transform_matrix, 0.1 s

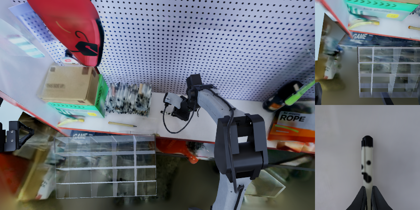R 433 -124 23, 11 47 -88, 93 -35 -7, 8. L 266 358 297, 45 -1 -89, 0 -100 1, 98. Camera 108 -30 706, 48 -2 -88, -5 -100 0
right matrix: 0.340 0.934 0.107 0.433 0.811 -0.349 0.469 -0.124 0.476 -0.073 -0.876 0.023; gripper: 0.008
left matrix: 0.895 0.004 0.446 0.266 0.010 -1.000 -0.010 0.358 0.446 0.014 -0.895 0.297; gripper: 0.098

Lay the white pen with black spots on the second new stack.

right matrix: 0.456 0.848 0.270 0.448 0.717 -0.530 0.453 -0.102 0.527 -0.013 -0.850 0.099; gripper: 0.000
left matrix: 0.894 0.003 0.448 0.266 0.009 -1.000 -0.011 0.358 0.448 0.014 -0.894 0.297
